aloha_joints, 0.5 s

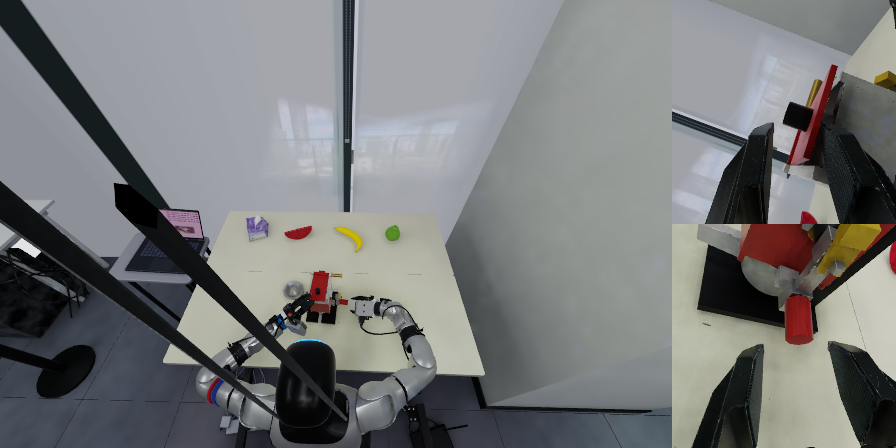R joints -52 -60 54 21 31 -23 43, 338 -103 85, 36 79 -50, 87 -9 49, 39. L joints -37 72 -45 -21 6 -12 17, 309 46 200, 62 -77 16, -15 -32 -93, 26. Camera -76 -66 1005, 67 3 -74, 1 -100 -3
[-0.645, 1.259, -0.794, -0.369, 0.106, -0.203, 0.299, 0.32, -0.902, -1.050, 0.939, 0.369, 0.536, -0.408, 0.751, 0.47]

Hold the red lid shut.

[-0.612, 1.264, -0.823, -0.404, 0.296, -0.101, 0.355, 0.32, -0.902, -1.050, 0.939, 0.369, 0.536, -0.408, 0.751, 0.46]
